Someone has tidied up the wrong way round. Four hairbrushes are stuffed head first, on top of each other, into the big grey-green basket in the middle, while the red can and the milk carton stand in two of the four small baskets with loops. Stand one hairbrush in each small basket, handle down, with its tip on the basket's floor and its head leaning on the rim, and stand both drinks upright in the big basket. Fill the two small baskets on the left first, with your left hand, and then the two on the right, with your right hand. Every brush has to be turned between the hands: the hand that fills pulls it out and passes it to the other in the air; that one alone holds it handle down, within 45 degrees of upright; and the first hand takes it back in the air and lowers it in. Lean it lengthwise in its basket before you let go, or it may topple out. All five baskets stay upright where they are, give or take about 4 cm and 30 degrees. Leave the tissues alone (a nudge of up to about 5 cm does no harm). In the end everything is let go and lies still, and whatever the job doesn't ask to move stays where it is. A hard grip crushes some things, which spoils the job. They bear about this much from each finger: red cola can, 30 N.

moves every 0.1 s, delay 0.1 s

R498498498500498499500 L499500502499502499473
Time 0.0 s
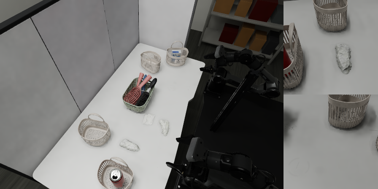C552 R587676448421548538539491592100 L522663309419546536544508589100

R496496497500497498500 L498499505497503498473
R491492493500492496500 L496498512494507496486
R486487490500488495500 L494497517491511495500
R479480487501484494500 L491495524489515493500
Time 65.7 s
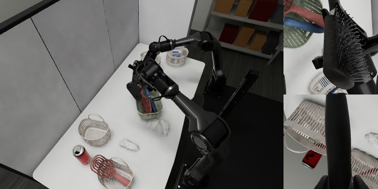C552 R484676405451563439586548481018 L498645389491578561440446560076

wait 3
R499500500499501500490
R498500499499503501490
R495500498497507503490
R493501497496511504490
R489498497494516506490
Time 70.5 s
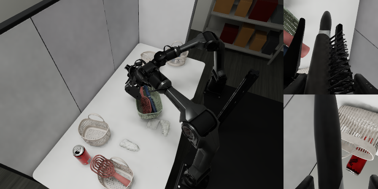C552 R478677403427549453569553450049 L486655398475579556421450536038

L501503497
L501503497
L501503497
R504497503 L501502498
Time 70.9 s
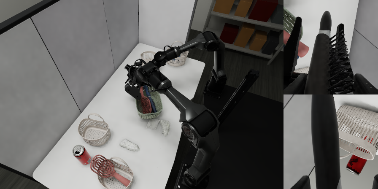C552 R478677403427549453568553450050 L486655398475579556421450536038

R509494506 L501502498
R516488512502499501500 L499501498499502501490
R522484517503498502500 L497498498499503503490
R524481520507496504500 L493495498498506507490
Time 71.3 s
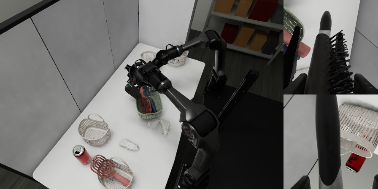C552 R481674404426549453568554450050 L486655398476579556422450537038

R525482521510493506500 L490491498497508510490
R522486519514491508500 L486487498495511515490
R519489517517490510500 L482483497494513518490
R516491515518489511500 L479483495492514520490
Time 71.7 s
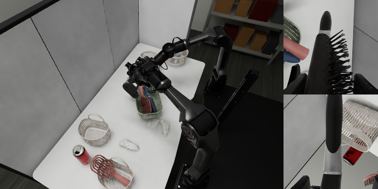C552 R489666410425547453565567464050 L484652398473578556434443548038

R515492514519488511500 L478483494491514521490
R515493513519488511500 L479483494491513521490
R516494513519488511500 L479482494491513521490
R516495513519489511500 L479482493491513521490
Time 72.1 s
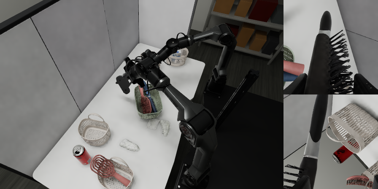C552 R494662414425547453558580487050 L479648397465576554456435562038

R516495513520489510500 L479481493490513521490
R517495513520489510500 L479481492489512520490
R517496513520489510500 L479481492489512520490
R517497513520489510500 L479481491488512520490
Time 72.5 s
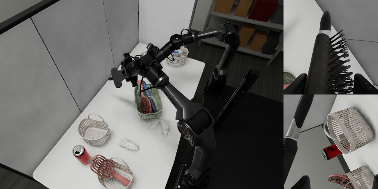C552 R499659417424547454547588511050 L473642395457574553479435574038

R517498513520489510500 L479481490488512521490
R518498513520489510500 L480481490488512521490
R518499513521489510500 L480480489488511520490
R518499512521489509500 L480479489487511520490
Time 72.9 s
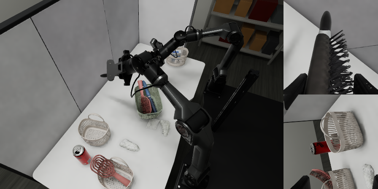C552 R504657421424547455533588535050 L467637393450570551504443582038

R518500512521489509500 L480479488486510520490
R518501512521489509500 L481480487486510520490
R518502513521489509500 L481480487485510520490
R519502513521489508500 L481484486484509519490
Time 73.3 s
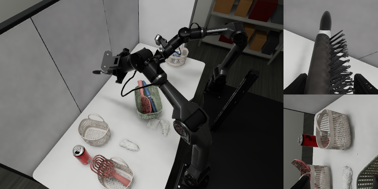C552 R510655424424548456517580558050 L462631390442566548525458588038

R519502512521490508500 L482488485483509517490
R519502512521490508500 L483498483482508515490
R518503512521490508500 L484505482480508513490
R518504512521489507500 L485513481479508511490
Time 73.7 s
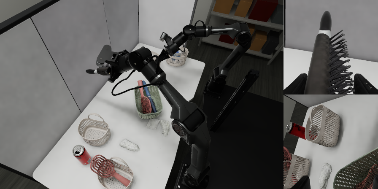C552 R515654427423549459501565576050 L457630386436565542540480590038

R519504512521489507500 L487517480478508510490
R519505512521489507500 L488520478477508509490
R519505512521490507500 L489517478478509509490
R518505512521490506500 L489512478479509509490
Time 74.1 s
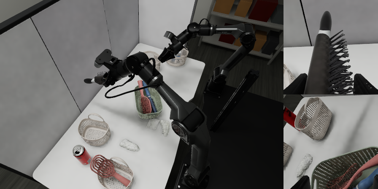C552 R521654430423551461485546588050 L454639380436570531550507587038

R518505512521490506500 L489511478479510509490
R518506512521490506500 L490510478479510509490
R519506512521490506500 L490511478479510508490
R518506512521490505500 L491511478480511507490
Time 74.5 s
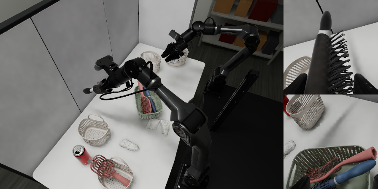C552 R527654433423552464472522593050 L452645373435573522558530575038

R518506512522490505500 L491510479480511507490
R516506511520491504500 L492510478480512507490
R515507510517492503500 L492510479479512506490
R511506508512494502500 L493509478479512505490
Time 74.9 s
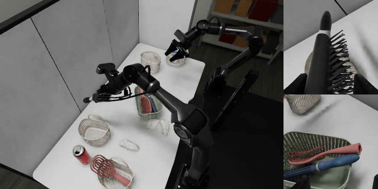C552 R532654436423555467460498592050 L451652367435575513566548557038

R509506507509496501500 L493509478479512505490
R505505505505498499500 L494510477480512504490
R503505504 L495510478480512504490
R502505503 L495503484487508504490
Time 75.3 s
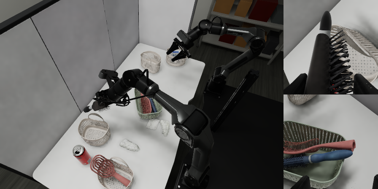C552 R534655437423555468456491590050 L450657360435576504572560534038

R502504503 L495502486488508503490
R502504503 L495501487489507503490
R501504503 L496502486488508503490
R501503502 L496499489492505503490
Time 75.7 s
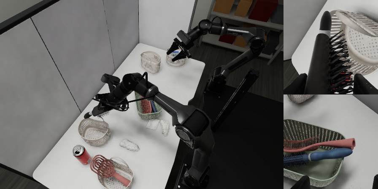C552 R534655437423556469456490589050 L450660356435576499575564519038

R501502502 L496498491493505503490
R500502501 L496498492494504502490
L496498491493505502490
L496499490493505502490
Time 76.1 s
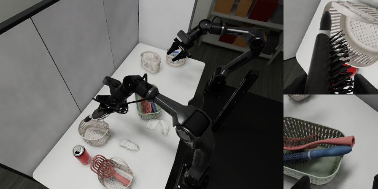C552 R534655438424557469456490590050 L450662354435576497575565510038

L497499490494504502490
L497499491495504502490
L496496494497503503490
L496495496498502503490
